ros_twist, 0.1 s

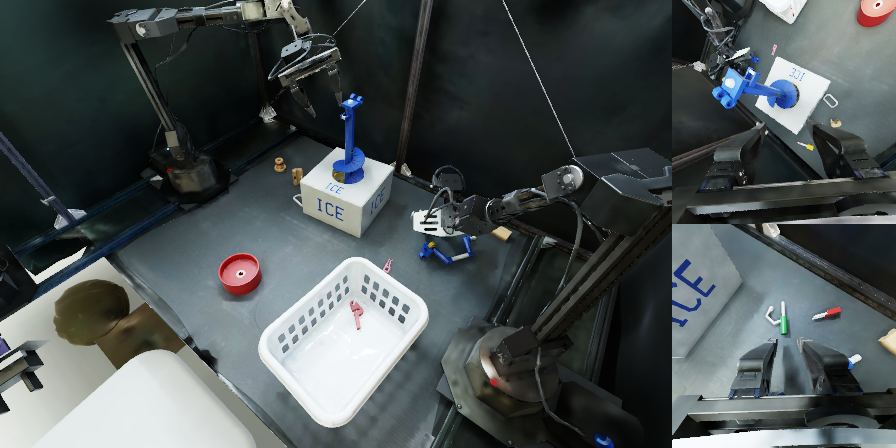R 264 -191 31, 52 45 -73, 62 -78 -4, 28. L 228 128 273, -11 -55 -83, -58 71 -39, 61. Camera -345 -354 654, 54 42 -73, 62 -79 0

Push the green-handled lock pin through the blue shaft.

right_twist: {linear: {x: -0.007, y: 0.037, z: 0.002}, angular: {x: -0.21, y: -0.14, z: -0.07}}
right_gripper: {position: 0.028}
left_twist: {linear: {x: 0.000, y: 0.000, z: 0.000}, angular: {x: 0.00, y: 0.00, z: 0.00}}
left_gripper: {position: 0.061}
